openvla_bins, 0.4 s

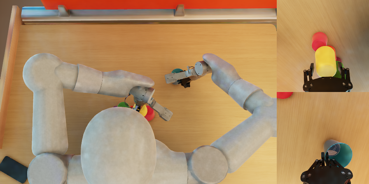R 219 -54 1253, -29 21 93, -26 -96 14, 3. L 9 73 1129, 0 30 95, -49 83 -26, 70. Camera 1257, 0 -29 -96

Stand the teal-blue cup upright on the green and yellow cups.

126 124 109 128 126 120 0 125 120 103 128 128 128 255
